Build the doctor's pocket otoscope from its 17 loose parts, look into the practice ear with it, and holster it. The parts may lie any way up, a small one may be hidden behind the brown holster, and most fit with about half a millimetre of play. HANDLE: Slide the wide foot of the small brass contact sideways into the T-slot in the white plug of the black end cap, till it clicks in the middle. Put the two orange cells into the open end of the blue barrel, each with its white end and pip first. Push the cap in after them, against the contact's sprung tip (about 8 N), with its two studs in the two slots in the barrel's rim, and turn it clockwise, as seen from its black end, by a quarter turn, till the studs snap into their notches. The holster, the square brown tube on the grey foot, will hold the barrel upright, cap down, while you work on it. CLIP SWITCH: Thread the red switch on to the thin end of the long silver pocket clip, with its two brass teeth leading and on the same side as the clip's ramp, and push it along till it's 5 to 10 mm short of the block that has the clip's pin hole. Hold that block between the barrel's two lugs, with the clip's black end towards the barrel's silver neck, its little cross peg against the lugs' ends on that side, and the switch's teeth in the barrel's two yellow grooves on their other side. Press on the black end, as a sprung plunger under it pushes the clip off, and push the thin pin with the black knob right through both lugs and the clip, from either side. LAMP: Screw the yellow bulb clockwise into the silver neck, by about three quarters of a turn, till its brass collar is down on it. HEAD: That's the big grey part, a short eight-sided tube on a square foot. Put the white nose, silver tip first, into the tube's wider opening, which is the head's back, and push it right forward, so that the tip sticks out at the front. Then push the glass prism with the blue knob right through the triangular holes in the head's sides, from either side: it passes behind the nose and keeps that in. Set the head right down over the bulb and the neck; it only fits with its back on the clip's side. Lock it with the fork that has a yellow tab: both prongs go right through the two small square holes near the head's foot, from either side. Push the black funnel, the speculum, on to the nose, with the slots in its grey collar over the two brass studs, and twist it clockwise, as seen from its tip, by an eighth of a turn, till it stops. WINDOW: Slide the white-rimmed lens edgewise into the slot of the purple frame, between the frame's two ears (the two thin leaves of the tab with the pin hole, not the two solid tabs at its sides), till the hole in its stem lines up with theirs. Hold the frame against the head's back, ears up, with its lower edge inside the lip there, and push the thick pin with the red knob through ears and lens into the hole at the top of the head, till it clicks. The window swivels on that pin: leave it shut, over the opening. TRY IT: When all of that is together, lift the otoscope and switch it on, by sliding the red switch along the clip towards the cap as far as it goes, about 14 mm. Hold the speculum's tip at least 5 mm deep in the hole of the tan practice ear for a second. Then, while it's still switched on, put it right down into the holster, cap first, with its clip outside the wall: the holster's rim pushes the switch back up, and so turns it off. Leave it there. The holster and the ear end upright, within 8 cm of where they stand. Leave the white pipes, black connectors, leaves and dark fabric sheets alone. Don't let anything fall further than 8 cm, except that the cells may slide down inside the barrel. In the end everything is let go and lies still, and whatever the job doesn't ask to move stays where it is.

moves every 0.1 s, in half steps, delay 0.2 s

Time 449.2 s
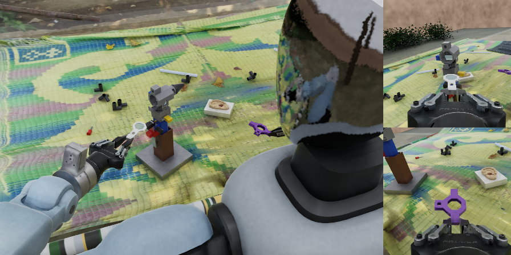C542 R559702471421551533547517586015e662601399 L457663426537529588589514457015e416604274

R485486487498504508490 L572480476498518514490
R490490493 L546490485498510508490
R488488492500502506490 L547490496499508510490
R487484494500502508490 L561494498497510516490
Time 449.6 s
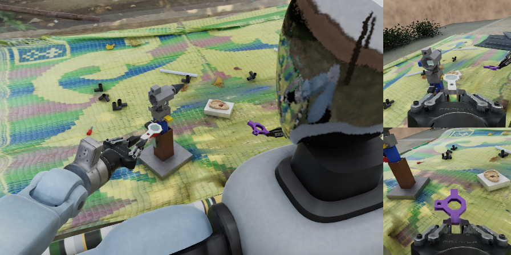C542 R557700469419548534548520585015e663602398 L467660422543534584584520449015e416602273

R485484487498504508490 L580488497498514514490
R490490491e510510486 L551490499500508508490
R490488493500502506490 L548494506500506508490
R490486493500502506490 L562502511496506513490
